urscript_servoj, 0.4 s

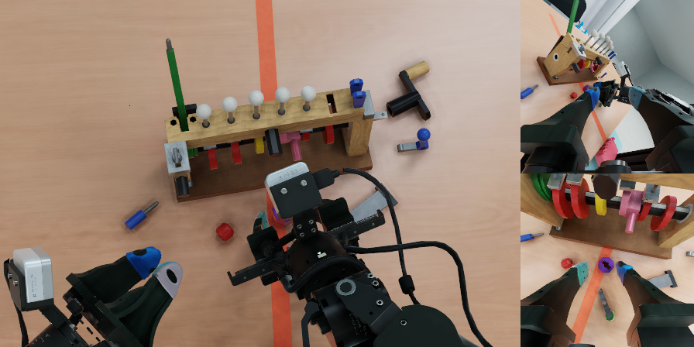R joints 2 12 -48 75 20 -23 -18, 265 -15 40, 66 24 -71, 33 -94 0, 39. L joints 8 -53 58 79 -63 -42 -41, 193 109 151, 66 -75 -5, -46 -46 76, 43. Camera 40 25 918, 30 -2 -95, -6 -100 0
servoj([0.0355, 0.2022, -0.8383, 1.3064, 0.3553, -0.4048, -0.3180]) # right
rq_move(147) # right
servoj([0.1344, -0.9334, 1.0080, 1.3805, -1.0978, -0.7255, -0.7088]) # left
rq_move(137) # left

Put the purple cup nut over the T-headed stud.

servoj([0.0690, 0.1641, -0.8250, 1.1871, 0.3815, -0.3582, -0.2565]) # right
rq_move(144) # right
rq_move(138) # left
